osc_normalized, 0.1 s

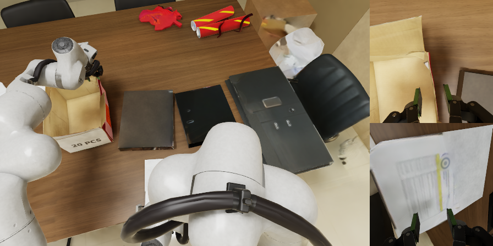R 191 -13 59, 43 -20 -88, 87 -17 47, 50. L 845 231 227, 37 3 -93, 7 -100 0, 41. Camera 53 -45 1070, 45 -11 -88, -24 -97 0

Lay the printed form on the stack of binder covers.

[-0.084, 0.039, -0.008, -0.001, -0.090, 0.023, -0.15, 0.000, 0.000, 0.000, 0.000, 0.000, 0.000, 0.08]
